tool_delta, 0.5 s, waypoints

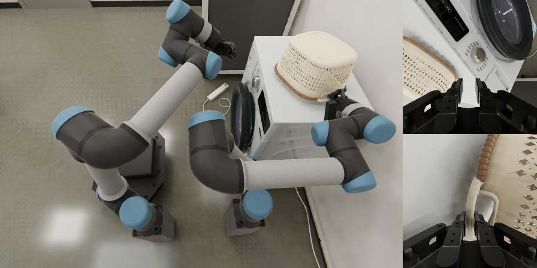R 526 616 545, 10 50 86, -16 -84 51, 11. L 119 525 714, 71 68 17, -63 52 57, 21. Camera 1503, -1 85 53, 100 1 0

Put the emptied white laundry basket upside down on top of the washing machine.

R515503502505481511489 L502500496499500501499
